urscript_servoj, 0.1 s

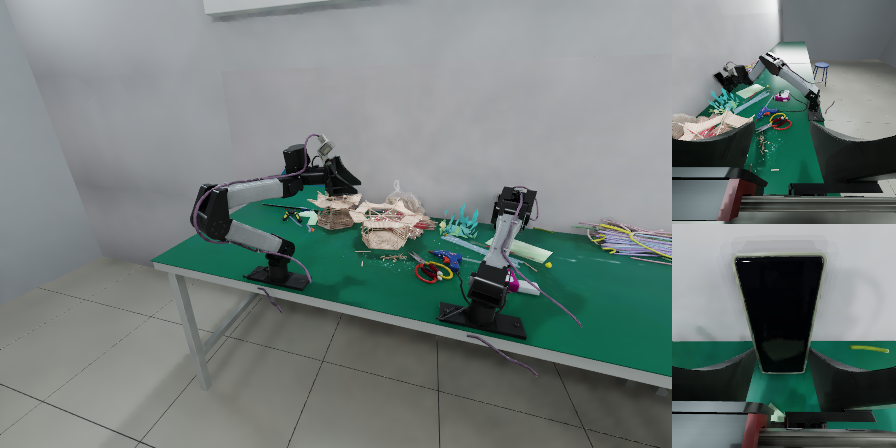R joints -17 151 109 34 -17 -2, 687 -473 56, 99 -1 -13, -1 -100 -1, 79. L joints -23 37 33 14 59 -8, 140 89 312, 12 -99 10, -99 -12 -2, 87. Camera -706 -138 563, 86 30 -40, 33 -95 0
servoj([-0.3000, 2.6349, 1.9098, 0.5918, -0.2927, -0.0293]) # right
rq_move(24) # right
servoj([-0.4093, 0.6378, 0.5829, 0.2438, 1.0297, -0.1442]) # left
rq_move(1) # left

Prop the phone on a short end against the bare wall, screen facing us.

servoj([-0.2993, 2.6389, 1.9083, 0.5894, -0.2930, -0.0230]) # right
rq_move(146) # right
servoj([-0.4163, 0.6349, 0.5683, 0.2286, 1.0148, -0.1360]) # left
rq_move(0) # left
